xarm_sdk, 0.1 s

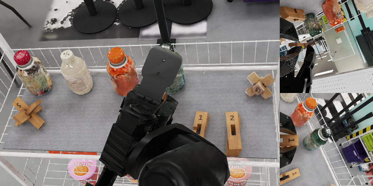R 570 -60 135, 76 3 -65, -25 -91 -34, 24. L 481 -14 129, 94 -33 11, -22 -33 92, 27. Camera 151 -202 733, 56 24 -79, 14 -97 -19
right.set_servo_cartesian([570.0, -59.8, 134.7, -152.3, -43.2, -35.4])
right.set_gripper_position(220)
left.set_servo_cartesian([480.6, -13.6, 128.7, 83.4, -22.4, 73.0])
left.set_gripper_position(241)

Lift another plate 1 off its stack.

right.set_servo_cartesian([569.1, -52.9, 140.8, -149.9, -43.0, -38.0])
right.set_gripper_position(0)
left.set_servo_cartesian([483.7, -19.1, 128.7, 83.3, -22.4, 72.8])
left.set_gripper_position(249)
